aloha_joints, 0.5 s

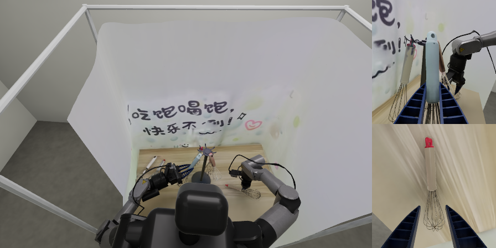R joints -58 -64 65 -77 103 -73 46, 397 -364 103, -2 -7 -100, 95 -31 0, 43. L joints -6 34 -19 -110 -57 -34 -8, 383 4 333, 44 -89 12, -89 -42 17, 19. Camera -106 18 1350, 62 3 -78, 7 -100 2
[-0.110, 0.586, -0.324, -1.924, -1.000, -0.590, -0.148, 0.19, -1.006, -1.114, 1.137, -1.342, 1.797, -1.267, 0.796, 0.42]

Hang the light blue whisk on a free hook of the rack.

[-0.143, 0.374, -0.272, -1.672, -0.907, -0.785, 0.135, 0.00, -1.006, -1.114, 1.137, -1.342, 1.797, -1.267, 0.796, 0.42]
